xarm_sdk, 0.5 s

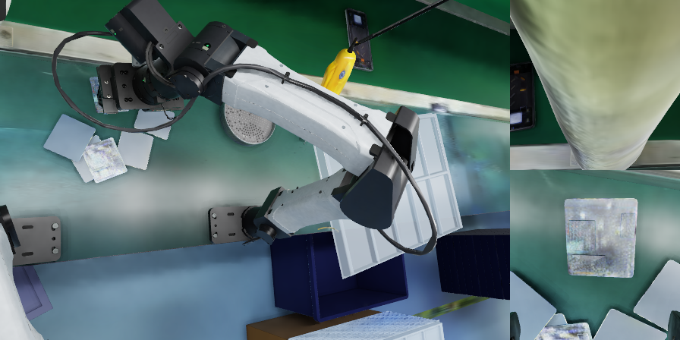R 220 38 82, 11 15 -98, 17 -98 -13, 81. L 277 274 293, 81 0 -58, -1 -100 -1, 98. Camera 4 196 702, 13 -53 -84, -8 -85 53
right.set_servo_cartesian([219.6, 37.6, 81.9, -172.6, -7.6, 8.7])
right.set_gripper_position(699)
left.set_servo_cartesian([276.9, 273.6, 292.9, -179.2, -54.5, -1.1])
left.set_gripper_position(850)

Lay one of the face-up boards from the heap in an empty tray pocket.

right.set_servo_cartesian([247.3, 48.7, 22.5, -178.6, -1.1, 9.4])
right.set_gripper_position(690)
